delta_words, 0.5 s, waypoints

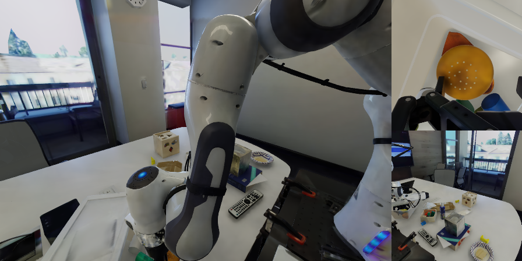R -91 558 284, 7 100 4, 20 2 -98, 87. Camera 590, 0 37 93, 100 0 0

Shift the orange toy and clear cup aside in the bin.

R left 22 down 13 away 4 tipnear 1 ccw 4 tipright 1 open 1
